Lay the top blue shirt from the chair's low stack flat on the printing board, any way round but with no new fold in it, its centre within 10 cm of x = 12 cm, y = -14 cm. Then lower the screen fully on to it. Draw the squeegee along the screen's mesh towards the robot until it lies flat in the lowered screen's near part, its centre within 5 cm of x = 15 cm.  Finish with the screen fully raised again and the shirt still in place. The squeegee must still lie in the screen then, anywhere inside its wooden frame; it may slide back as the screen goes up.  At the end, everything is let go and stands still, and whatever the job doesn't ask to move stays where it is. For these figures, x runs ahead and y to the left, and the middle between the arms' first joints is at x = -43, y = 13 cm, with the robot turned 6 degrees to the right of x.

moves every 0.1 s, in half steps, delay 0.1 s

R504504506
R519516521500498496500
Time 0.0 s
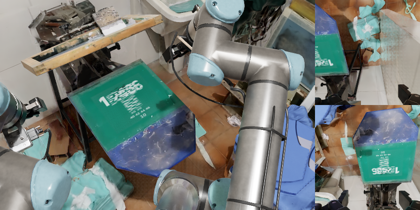C554 R515664418478588543413502450088 L410663358476587543414502448088

R545534545500496492500
R577560571497492486500
R612588597495490480500
R647618613493486476500
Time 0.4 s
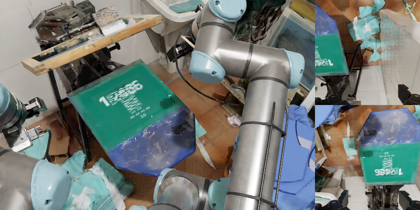C554 R520667423480588542414505449088 L410663358476587543414502448088

R682646623490484473500
R650622595493486476500
R674642590490484475500
R697666580488480475500
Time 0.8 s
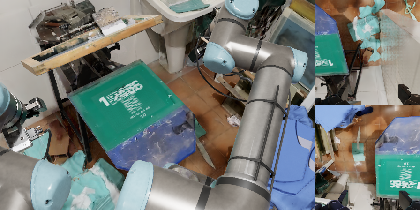C554 R536680435486591539418511444088 L410663358476587543414502448088

R660638560489484479500
R689666550487480477500
R712692533483478477500
R674658521485482481500
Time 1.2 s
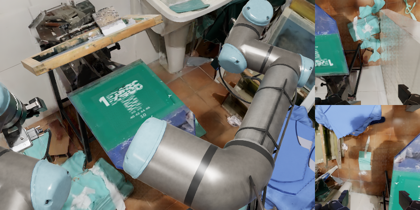C554 R559699445493594534424517437088 L410663358476587543414502448088

R694688502483478481500
R707710477479474481500
R665670476483478485500
R677694451479476485500
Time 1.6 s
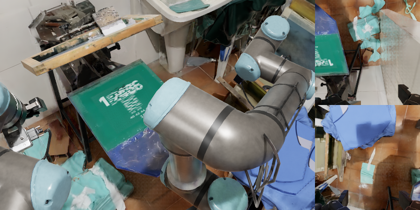C554 R583722446499596526432518429088 L410663358476587543414502448088

R678708427477472487500
R640668435481478491500
R643684413480476493500
R634690394480474495500
